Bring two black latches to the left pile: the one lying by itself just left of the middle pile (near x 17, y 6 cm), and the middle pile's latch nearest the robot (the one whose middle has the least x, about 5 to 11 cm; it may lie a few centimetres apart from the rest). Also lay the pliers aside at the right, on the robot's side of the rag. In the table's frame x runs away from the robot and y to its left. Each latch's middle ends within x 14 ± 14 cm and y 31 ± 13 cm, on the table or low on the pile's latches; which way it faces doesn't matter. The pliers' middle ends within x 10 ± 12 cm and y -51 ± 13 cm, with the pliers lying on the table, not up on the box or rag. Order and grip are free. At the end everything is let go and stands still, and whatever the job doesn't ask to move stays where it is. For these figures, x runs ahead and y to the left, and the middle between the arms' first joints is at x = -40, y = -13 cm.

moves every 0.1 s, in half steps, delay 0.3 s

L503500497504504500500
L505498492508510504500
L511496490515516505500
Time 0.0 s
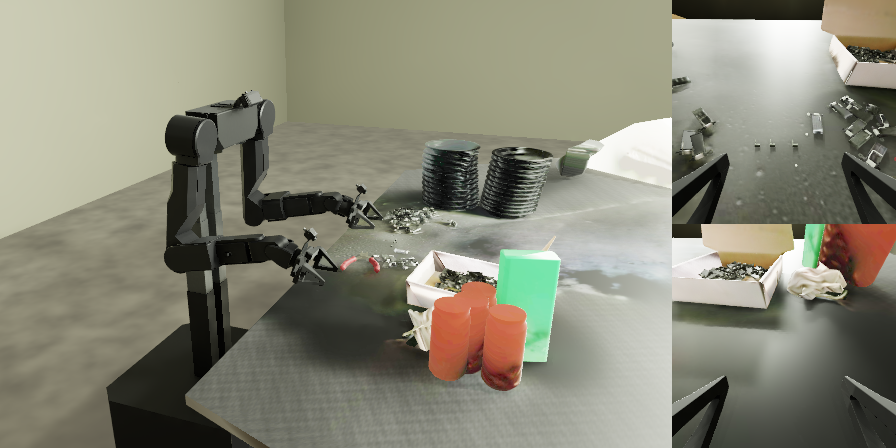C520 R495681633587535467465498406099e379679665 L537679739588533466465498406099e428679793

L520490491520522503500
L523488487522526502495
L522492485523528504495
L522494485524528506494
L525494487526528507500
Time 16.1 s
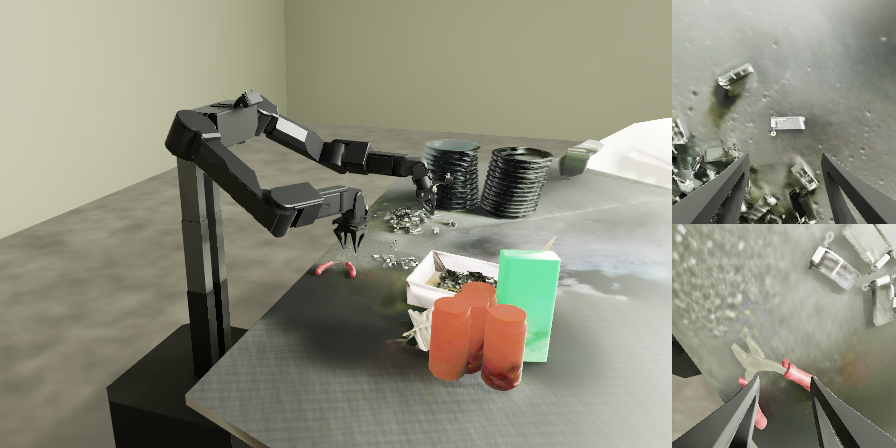C520 R509686692501600500579499439044e461624630 L589679769533594494482501402063e503627807

R447502494502494499500e486476473
R445508490e490470474
R460502489498494501500
R481506501
R485516506e510484503
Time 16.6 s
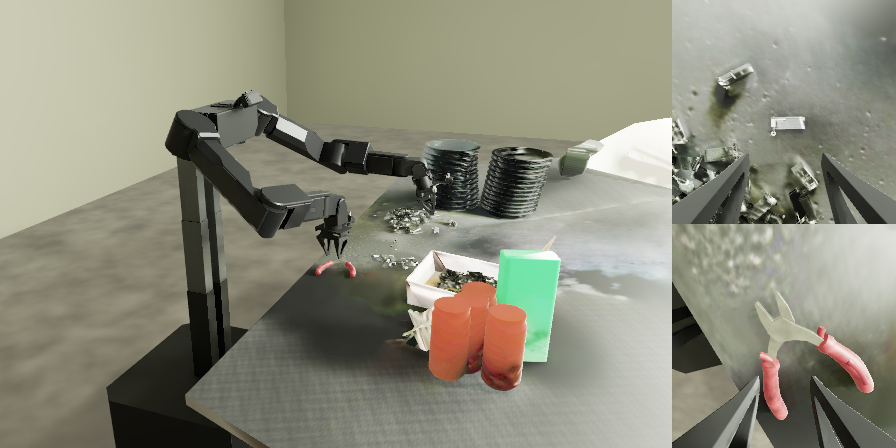C520 R496689687500600499581499441044e456620622 L589679769533594494482501402063e503627807

R486522503e513482506
R489514500
R496510506
R496514506
R496518506e512492510
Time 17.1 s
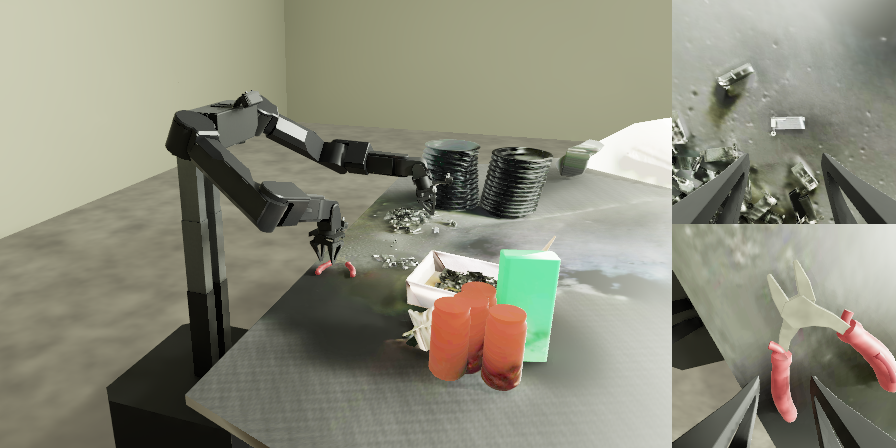C520 R492693685501600499582499442044e457616621 L589679769533594494482501402063e503627807

R496520506e515490512
R497512503
R504502505
R500500504
R498500507
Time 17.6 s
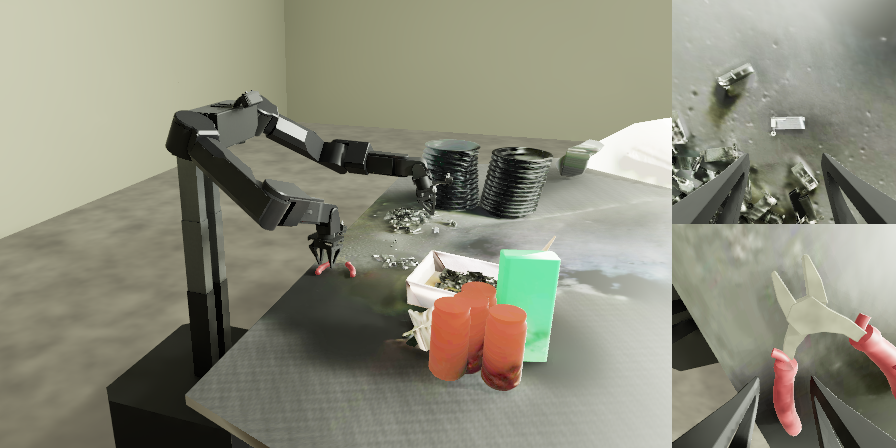C520 R491696685501600499582499443044e458615622 L589679769533594494482501402063e503627807

R498500507
R498500505
hold
hold
hold
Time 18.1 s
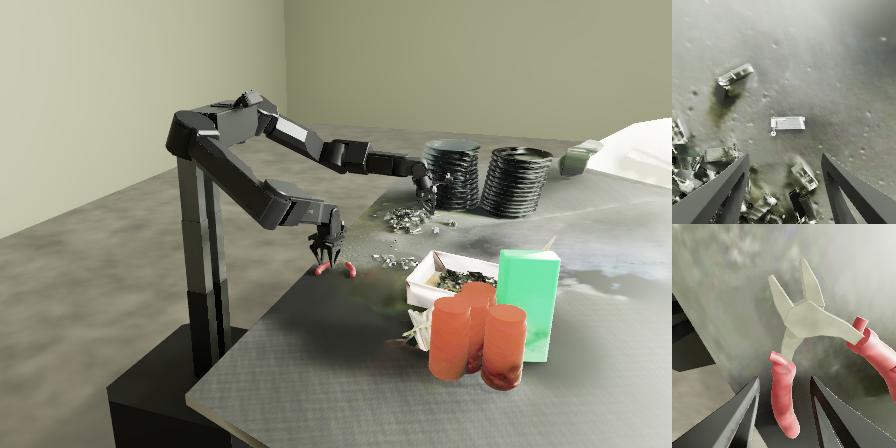C520 R492696686501600499582499443044e458615622 L589679769533594494482501402063e503627807

R499500503501500502460
R499500503501500502460
R503500501500500500471
R502500499500500500481
R502500499500500500482
R502500499500500500482
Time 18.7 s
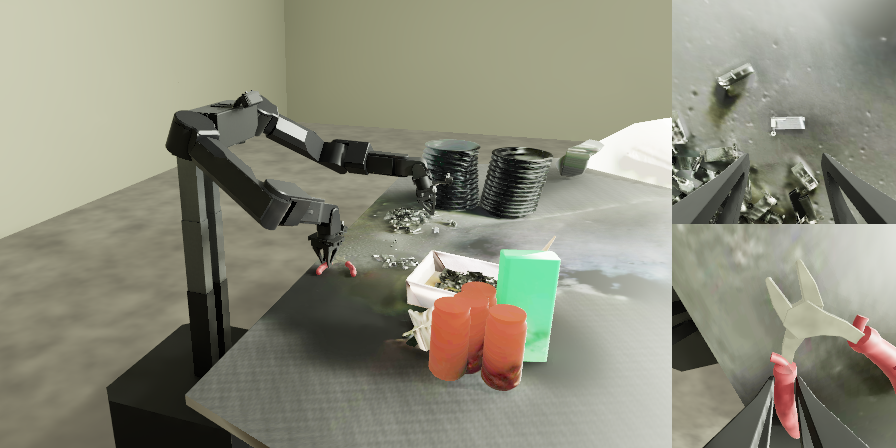C520 R491696686500600500582500443018e459615623 L589679769533594494482501402063e503627807

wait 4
R501480497
R501460497
R501432487
R501410478504498494490
R497432450504498494490e471434451
R491462435e465444451
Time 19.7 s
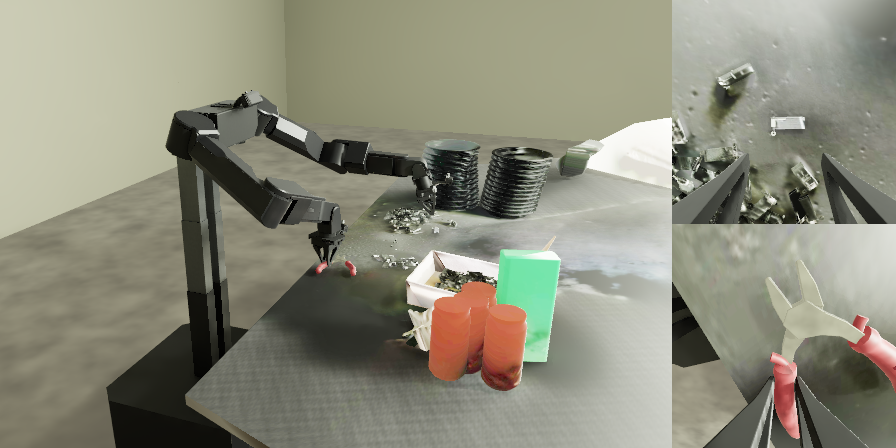C520 R491693685498600498582500442018e458613622 L589679769533594494482501402063e503627807

R485484420
R484494451
R486494452
R490492444
R490494416
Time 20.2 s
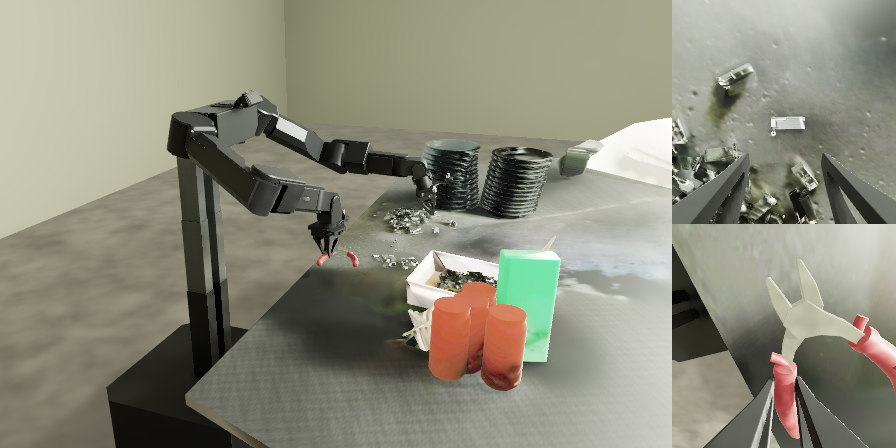C520 R492683671501600499581499442018e452602612 L589679769533594494482501402063e503627807

R495498434497506499490
R497498439
R496496437
R495494412
R499496428496506500490
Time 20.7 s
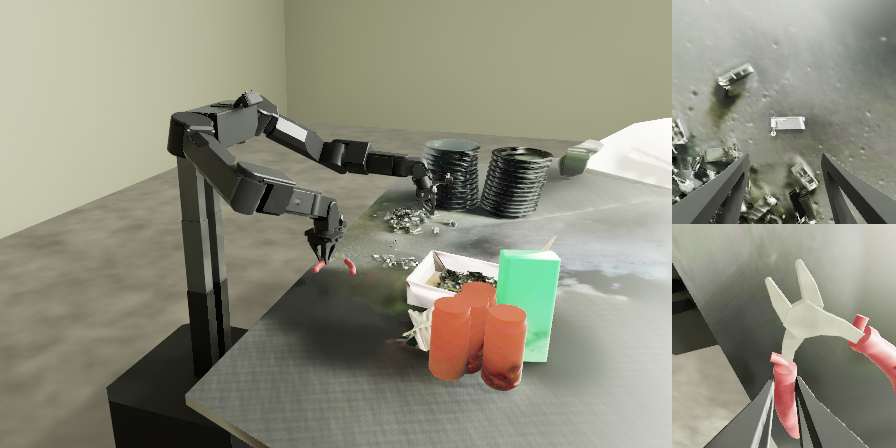C520 R490682659500600501582500443018e444598605 L589679769533594494482501402063e503627807

R498496437
R496496437
R496496414
R497498429497506497490
R497498435
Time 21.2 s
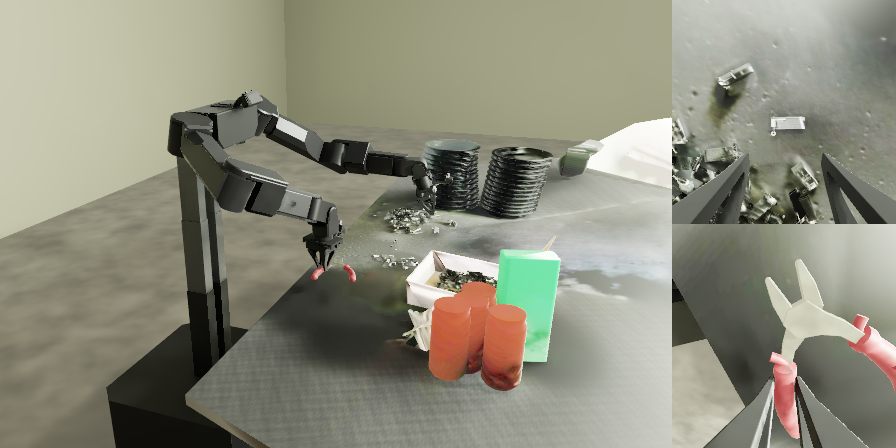C520 R489682646500600501583501444018e438595601 L589679769533594494482501402063e503627807

R493496434
R495494410
R497496429496506500490
R497498435496504500490e474500488
R493498434e472502489
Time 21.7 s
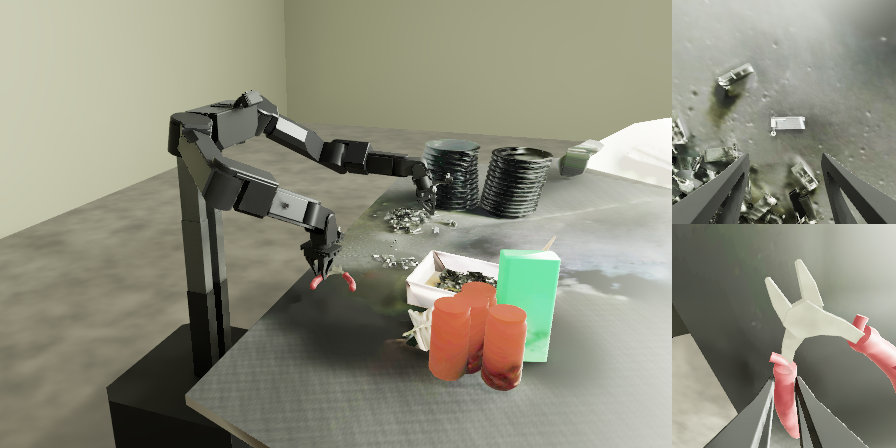C520 R488682631501600502583501444018e432593598 L589679769533594494482501402063e503627807

R496498419501506497490
R488506434498508501490
R491524446498506501490
R492536460
R486542456
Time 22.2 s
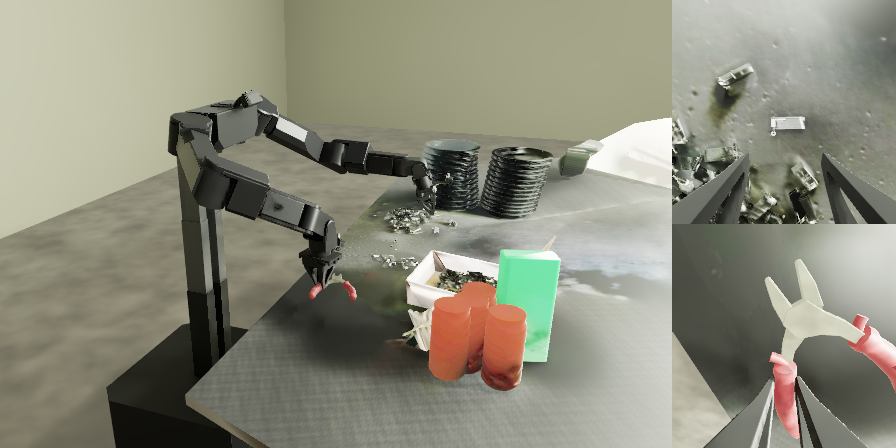C520 R488681615501600500583499444018e427592596 L589679769533594494482501402063e503627807

R490532472
R492530490
R494534502
R491536505
R491530503
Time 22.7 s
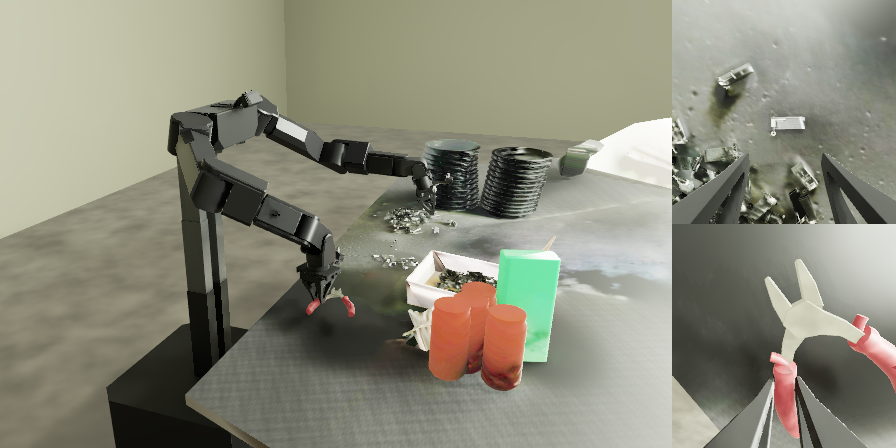C520 R487687604502600499581498442018e426594595 L589679769533594494482501402063e503627807

R490526502
R491526503
R491526505
R489526506
R491520505
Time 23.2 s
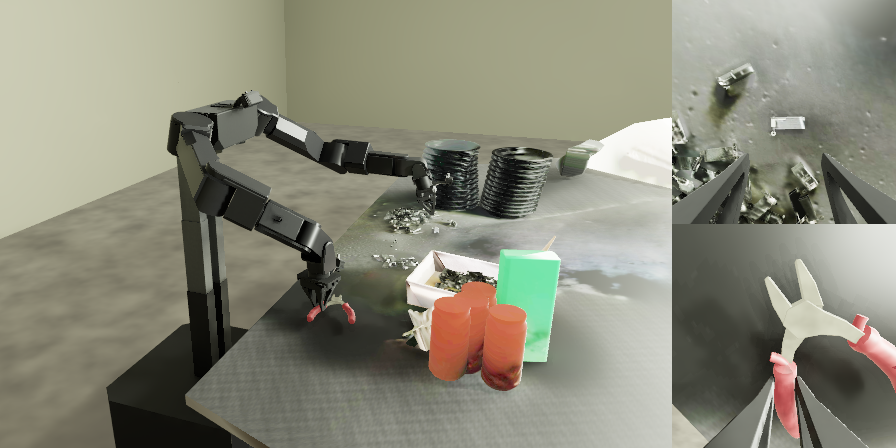C520 R488692604502600500582499442018e428597596 L589679769533594494482501402063e503627807

R491516503
R491512505
R491510505
R489510506
R489510506
